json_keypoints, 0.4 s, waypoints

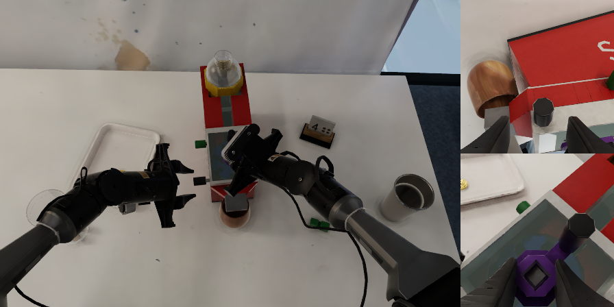R 378 -28 191, 56 56 -61, 78 -61 16, 28. L 316 71 169, 41 -53 -75, 90 11 42, 45. Camera -5 -18 854, 50 0 -86, 2 -100 1
{"right": {"points": [310.3, -94.2, 264.4, 359.6, -13.0, 187.4, 396.5, -42.0, 195.2]}, "left": {"points": [267.2, 134.6, 258.7, 345.4, 74.9, 182.7, 287.0, 68.0, 155.6]}}

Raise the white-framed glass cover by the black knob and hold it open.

{"right": {"points": [310.3, -94.2, 264.4, 363.2, -15.9, 188.1, 392.9, -39.1, 194.4]}, "left": {"points": [283.2, 114.1, 236.3, 362.0, 53.7, 161.5, 303.4, 46.3, 134.1]}}
